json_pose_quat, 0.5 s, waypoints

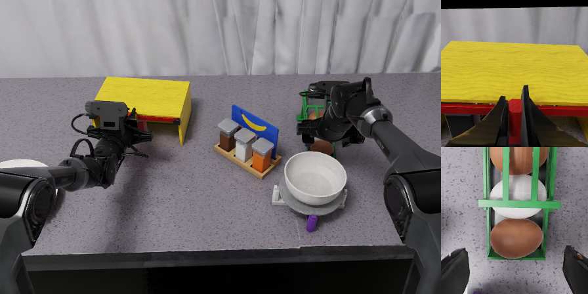R 450 -244 79, 44 -2 -90, -3 -100 0, 78. L 504 210 101, 98 -11 -19, -11 -99 1, 15. Camera -251 0 726, 72 0 -69, 0 -100 0
{"right": {"position": [0.450, -0.244, 0.079], "rotation": [0.005, 0.974, -0.013, 0.226], "gripper": 0.078}, "left": {"position": [0.504, 0.210, 0.101], "rotation": [0.041, 0.770, -0.040, 0.635], "gripper": 0.015}}

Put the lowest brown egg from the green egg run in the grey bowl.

{"right": {"position": [0.468, -0.248, 0.039], "rotation": [0.002, 0.975, -0.018, 0.222]}, "left": {"position": [0.504, 0.210, 0.099], "rotation": [0.036, 0.769, -0.044, 0.637], "gripper": 0.000}}
